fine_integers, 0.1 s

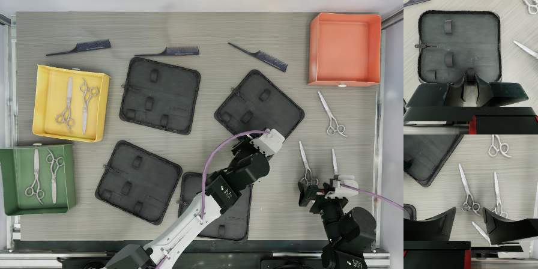R 274 -358 47, 69 0 -72, -1 -100 -1, 68. L 408 -175 22, 59 -50 -64, -65 -76 0, 18. Camera 450 -5 844, -3 -2 -100, 1 -100 2
27374,-35777,4719,-29096,174,-11750,6839,40781,-17520,2227,24430,-8915,11487,1800

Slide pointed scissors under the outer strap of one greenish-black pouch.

27387,-35779,4728,-29088,166,-11783,6932,41236,-18504,2205,25542,-7045,12280,1167
